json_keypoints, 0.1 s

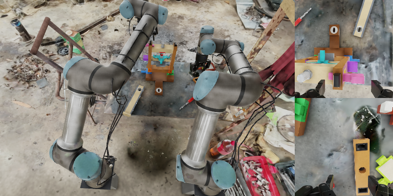R 657 -288 135, -23 -9 -97, 32 -95 1, 66. L 747 85 324, 0 -13 -99, 0 99 -13, 86. Camera -135 47 1015, 54 1 -84, 6 -100 2
{"right": {"points": [684.5, -277.0, 251.3, 643.3, -246.8, 134.4, 671.0, -328.6, 135.4]}, "left": {"points": [747.6, 100.7, 442.9, 747.5, 137.1, 316.9, 747.4, 31.9, 331.2]}}

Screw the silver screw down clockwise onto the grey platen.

{"right": {"points": [674.8, -330.6, 191.4, 628.7, -304.0, 75.6, 663.5, -382.3, 75.5]}, "left": {"points": [747.7, 100.7, 442.8, 747.6, 137.0, 316.8, 747.3, 32.0, 331.1]}}
